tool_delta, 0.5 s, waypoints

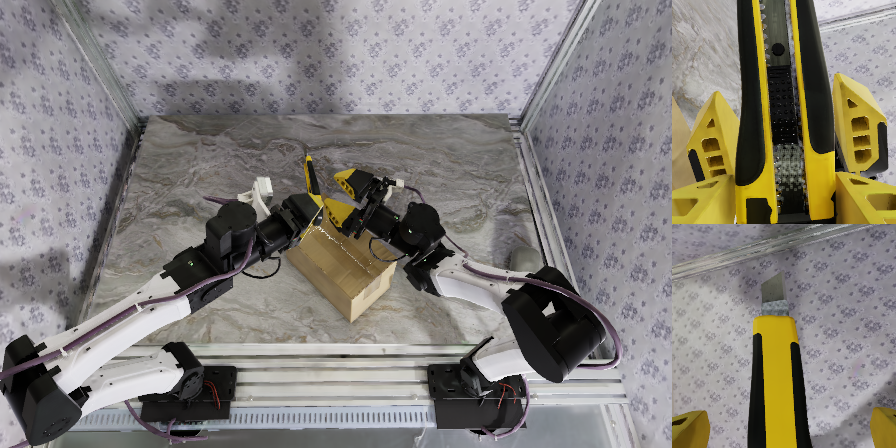R -1 678 467, -82 -15 55, -26 96 -12, 71. L -39 661 413, 72 24 66, 31 -95 1, 39. Camera 957, 0 86 50, 100 0 0

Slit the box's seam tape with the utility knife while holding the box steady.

R489494534503501497499 L500498500501500500461
